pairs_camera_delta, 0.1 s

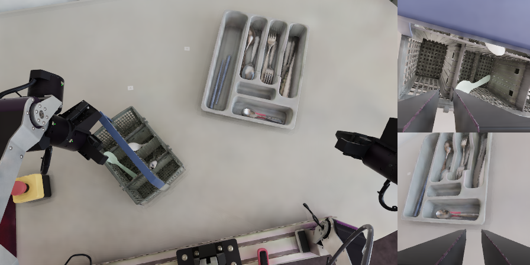R 318 6 563, -23 -39 89, 93 18 32, 15. L -248 33 626, 16 24 96, 78 56 -27, 16. Camera 762, 0 -26 -96

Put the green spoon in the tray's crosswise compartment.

R: position x=+0 y=+0 z=+0 grip=+1 | L: position x=+4 y=+7 z=+1 rotation rx=-0.1 ry=+0.0 rz=+1.6 grip=+2
